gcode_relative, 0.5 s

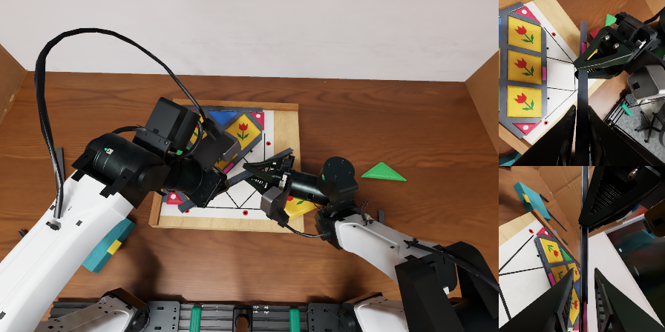R 294 -5 207, 27 96 -4, 43 -8 90, 27. L 251 47 240, 18 -51 -84, -67 -69 27, 15. Camera 48 -1 751, 43 -1 -90, 1 -100 2

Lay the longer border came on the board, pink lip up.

T1 G91 G1 X-6.4 Y-18.7 Z0.7 A0.2 B-0.3 C0.4 S32.7
T2 G91 G1 X-0.8 Y-0.4 Z0.3 A0.0 B0.1 C0.2 S7.0
